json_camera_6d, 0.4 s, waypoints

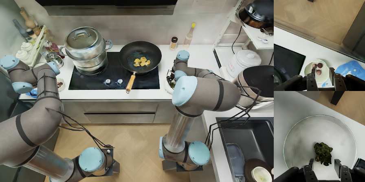R 285 -78 1215, -2 47 88, -90 37 -21, 50. L -627 -49 1036, -1 30 95, -92 36 -12, 34. Camera 1067, 0 -50 -87
{"right": {"position": [0.285, -0.078, 1.215], "rotation": [0.429, 0.803, -0.414, -0.903, 0.372, -0.215], "gripper": 0.050}, "left": {"position": [-0.627, -0.049, 1.036], "rotation": [0.383, 0.881, -0.277, -0.924, 0.363, -0.123], "gripper": 0.034}}

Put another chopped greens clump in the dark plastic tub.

{"right": {"position": [0.286, -0.061, 1.243], "rotation": [0.453, 0.797, -0.400, -0.891, 0.393, -0.225], "gripper": 0.050}, "left": {"position": [-0.627, -0.049, 1.036], "rotation": [0.383, 0.881, -0.277, -0.924, 0.363, -0.123], "gripper": 0.034}}
